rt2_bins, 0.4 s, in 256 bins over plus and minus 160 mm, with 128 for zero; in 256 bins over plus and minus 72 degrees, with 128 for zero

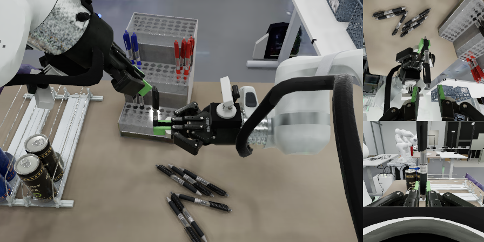R 428 41 203, 0 100 -1, 100 0 0, 10. L 416 67 342, 24 -52 -82, 90 44 -1, 33. Camera 8 5 719, 65 -2 -76, 0 -100 2

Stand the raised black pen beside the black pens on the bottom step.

0 128 128 128 128 128 128 255 137 115 105 130 129 128 167
